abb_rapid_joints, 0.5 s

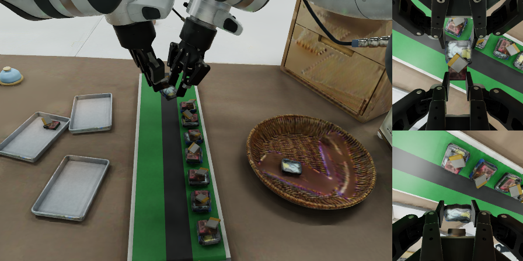R joints 9 44 21 -67 11 104 81, 628 13 111, -23 35 -91, -84 -53 1, 42. L joints -46 15 19 -104 -19 129 42, 598 62 141, 13 -21 -97, -84 -54 0, 25. Camera 6 -17 516, 75 -3 -66, -1 -100 3
T_ROB_R: MoveAbsJ [8.8,43.7,20.7,-66.5,11.1,104.2,80.6], vmax, fine, tool0;
T_ROB_R: g_MoveTo 41.8;
T_ROB_L: MoveAbsJ [-45.9,14.9,19.5,-103.8,-18.7,128.6,42.5], vmax, fine, tool0;
T_ROB_L: g_MoveTo 24.9;

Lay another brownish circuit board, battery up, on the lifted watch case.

T_ROB_R: MoveAbsJ [8.7,43.7,20.6,-66.5,11.3,104.2,80.6], vmax, fine, tool0;
T_ROB_R: g_MoveTo 1.1;
T_ROB_L: MoveAbsJ [-45.8,17.3,18.8,-101.0,-19.3,128.3,41.9], vmax, fine, tool0;
T_ROB_L: g_MoveTo 0.0;
